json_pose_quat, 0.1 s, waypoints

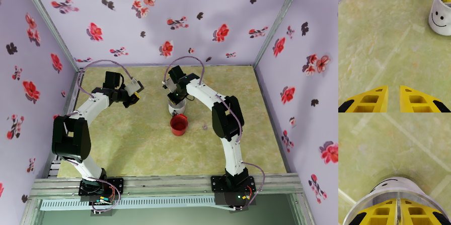R 427 -45 80, 26 23 -94, 66 -75 0, 3. L 414 151 134, 45 -52 -73, -83 -54 -13, 11. Camera -162 -8 947, 51 -1 -86, -2 -100 0
{"right": {"position": [0.427, -0.045, 0.080], "rotation": [0.065, -0.920, -0.349, -0.167], "gripper": 0.003}, "left": {"position": [0.414, 0.151, 0.134], "rotation": [0.120, 0.803, -0.467, 0.350], "gripper": 0.011}}

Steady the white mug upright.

{"right": {"position": [0.421, -0.049, 0.060], "rotation": [0.064, -0.923, -0.348, -0.154], "gripper": 0.000}, "left": {"rotation": [0.121, 0.803, -0.469, 0.348]}}
